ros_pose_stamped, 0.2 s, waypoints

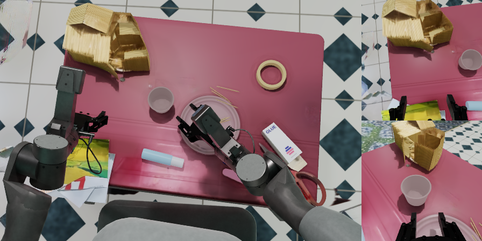R 413 -7 49, 60 62 -50, 73 -68 4, 38. L 369 221 170, 57 -7 -82, -13 -99 0, 70. Camera 93 -13 1279, 24 2 -97, 7 -100 0
right_pose: {position: {x: 0.4134, y: -0.0067, z: 0.0490}, orientation: {x: -0.790, y: -0.356, z: -0.464, w: 0.183}}
right_gripper: {position: 0.0377}
left_pose: {position: {x: 0.3695, y: 0.2206, z: 0.1698}, orientation: {x: 0.952, y: -0.064, z: 0.300, w: 0.019}}
left_gripper: {position: 0.0695}

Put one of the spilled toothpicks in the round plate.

right_pose: {position: {x: 0.4328, y: -0.0356, z: 0.0663}, orientation: {x: -0.802, y: -0.419, z: -0.395, w: 0.161}}
right_gripper: {position: 0.0074}
left_pose: {position: {x: 0.3694, y: 0.2207, z: 0.1696}, orientation: {x: 0.952, y: -0.064, z: 0.300, w: 0.018}}
left_gripper: {position: 0.0702}
